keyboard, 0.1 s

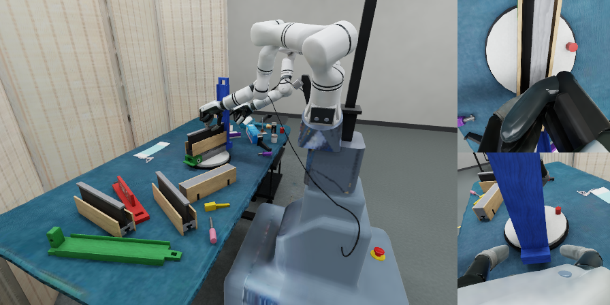R 17 348 1187, -54 43 -72, -75 14 64, 67, tips -4 83 136, -13 139 153, -15 87 76, -34 79 72, -51 80 66. L -84 346 1048, -4 100 4, -82 -6 57, 8, tips 0 96 114, 21 110 146, 21 87 84, 37 78 73, 54 80 67. Camera 486, 0 40 92, 100 1 0

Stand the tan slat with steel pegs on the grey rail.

R> z3 L> f2 x8
